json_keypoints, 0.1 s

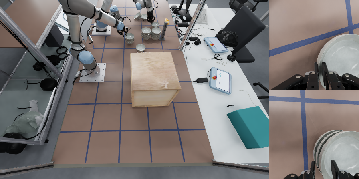R 328 104 106, 30 1 -96, 96 0 30, 31. L 688 440 48, 28 -7 -96, 93 -23 29, 10. Camera 415 -1128 997, 2 48 -88, 100 -1 2
{"right": {"points": [292.5, 103.2, 220.9, 303.6, 104.3, 98.7, 352.4, 104.2, 113.8]}, "left": {"points": [654.3, 448.6, 162.8, 702.1, 436.6, 52.3, 674.0, 443.6, 43.5]}}

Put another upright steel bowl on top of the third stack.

{"right": {"points": [269.3, 90.0, 249.5, 271.8, 102.4, 124.1, 344.9, 94.2, 148.7]}, "left": {"points": [654.2, 448.4, 162.7, 697.3, 437.8, 50.8, 678.7, 442.4, 45.0]}}
